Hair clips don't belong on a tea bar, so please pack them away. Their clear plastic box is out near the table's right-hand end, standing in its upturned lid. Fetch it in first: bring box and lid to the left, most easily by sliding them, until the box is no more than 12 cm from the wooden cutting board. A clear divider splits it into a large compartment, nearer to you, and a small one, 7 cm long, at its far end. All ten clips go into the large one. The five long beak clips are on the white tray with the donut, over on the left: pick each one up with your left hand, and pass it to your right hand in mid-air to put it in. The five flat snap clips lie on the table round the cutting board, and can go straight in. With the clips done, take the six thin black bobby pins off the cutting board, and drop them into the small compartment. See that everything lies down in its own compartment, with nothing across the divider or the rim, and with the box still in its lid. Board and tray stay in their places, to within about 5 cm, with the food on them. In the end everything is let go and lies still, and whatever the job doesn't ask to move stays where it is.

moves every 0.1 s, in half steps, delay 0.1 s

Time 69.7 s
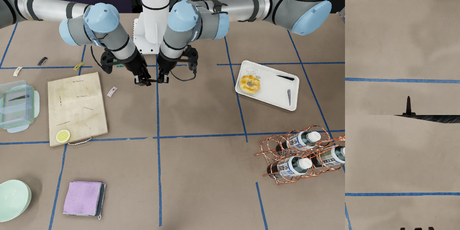C565 R483666367534594501495501600034 L493667368477597499505500400008

R508502504502500500466 L494500500
R504502504502500500466
R504502504502500500466
hold
R500500502500500500473
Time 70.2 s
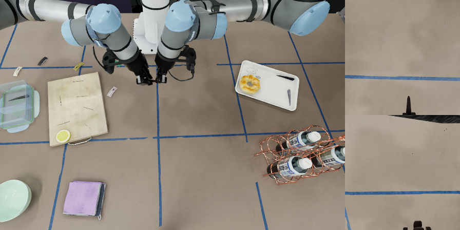C565 R484666368534594502495500600020 L492667368478597499505500400008

R500500500500500500488
R500500500500500500488
R500500500500500500488
L502500500500500500517
L502500500500500500517
R472498499 L528498501500500500517
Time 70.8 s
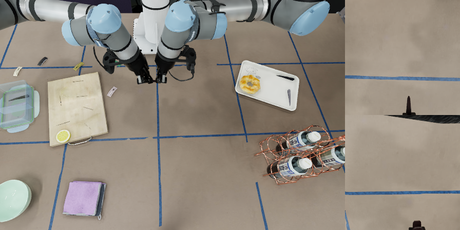C565 R484667368534594502495500600012 L492667368478597499505500400008

R444498496 L554494502500500500517
R388498493 L606496505500492498514
R342496487498498500490 L648496505500484498500
R304498487498494500490 L686506506500470494500
R278498486498492500490 L710514507500458494500
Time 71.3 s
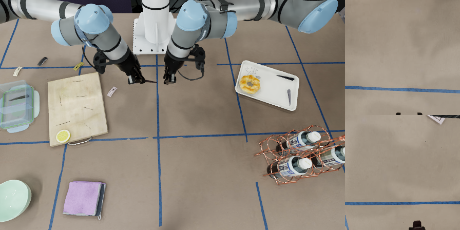C565 R473667368534594502495500600012 L503667369478598499507500400024

R262500487498490500490 L726520510502450492500
R254500487500490500490 L734522508502444490500
R250502487500488500490 L738524511502440490500
R250502489500488500490 L738524511502440490500
R248502489500488500490 L740526511502438490500
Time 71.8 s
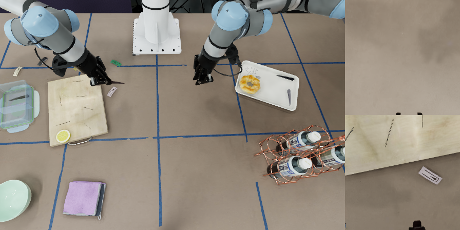C565 R438668366534594504490500599012 L536670371483598495532501405024

R248502489500488500490 L740526511504438490500
R248502489498490500490 L740526511504438492500
R248502489498490500490 L740526511506438492500
R248506491498490500490 L740526513506438492500
R248506491500490500490 L740526513506438492500
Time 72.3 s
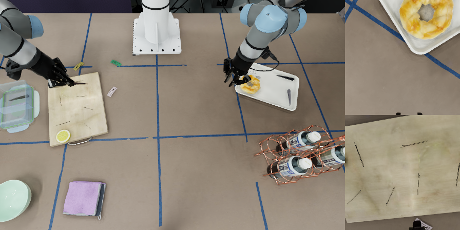C565 R401668364533594506484500599012 L572674372490599493561500420024

R248506491500488498490 L740528513506438492500
R246506491500488498490 L742530513508438492500
R246504491500488498490 L744530513508438494500
R246504491500490500490 L744530513508438494500
R252516493500490500490 L744530513508438494500
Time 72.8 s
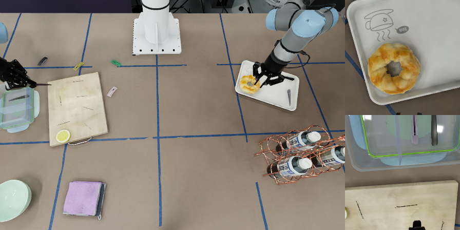C565 R363669362533594508477500597012 L608678374496600494583500444024

R258528493500490500490 L744530515510438494500
R306568495500492500490 L730538514510440496500
R350604497 L716546514510440496500
R404620500 L666570511506456498500
R444624500 L622592509504470498500
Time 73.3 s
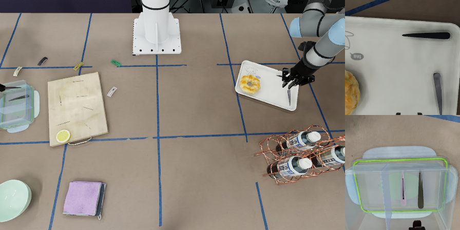C565 R331677361533594510473500596012 L643684375500600499596500472024

R472612501 L576594505502482500500
R486596499 L544590504502490500500
R494566500 L520566501
R496542500 L508544500
R498522500 L502524498
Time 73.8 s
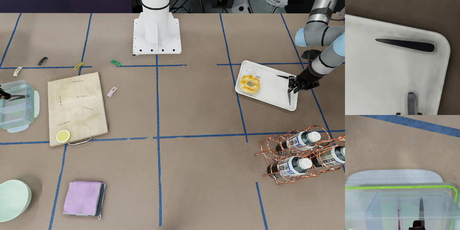C565 R326692361533594510472500596012 L655696376500600500598500482024

R498512500 L500514498
R498506500 L500508498
L500504498
hold
hold
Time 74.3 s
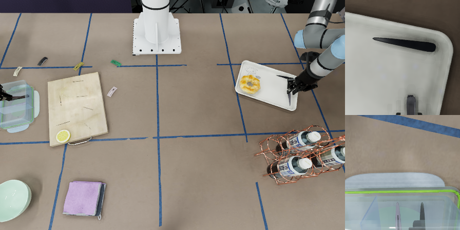C565 R326695361533594510472500596012 L655698376500600500598500483024

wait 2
L500508500500506500500
L502518500500510500500
L502522500500510500500
L502522500500508500500
L500516500
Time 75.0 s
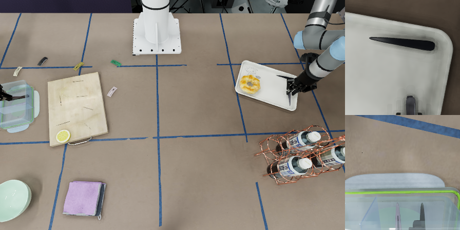C565 R326695361533594510472500596012 L656700376500600500598500480024

L500510500
L500504500
hold
hold
hold
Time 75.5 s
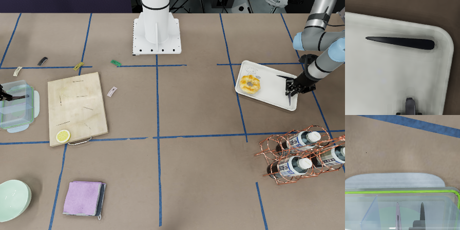C565 R326695361533594510472500596012 L656702376500600500598500478024

R500498500500500500514 L500500502500500500476
R500500500500500500509 L500500502500498500476
R500474500500500500509 L500500502500498500476
R500448500500500500509
R508400500500500500508 L500472502500500500485
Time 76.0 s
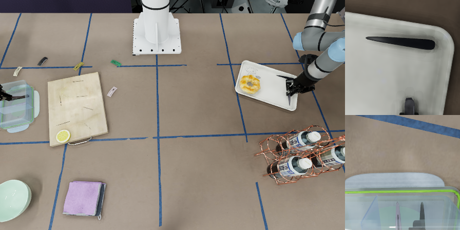C565 R326694361533594510472500596018 L655702376500600500598500478013

R514360501 L500446500500500500489
R566360503500502500514 L474404499498506500489
R614370507500506500514 L448372496498512500489
R664406509500508498514 L392382493494526502490
R698436511500510500514 L346400491494540502490
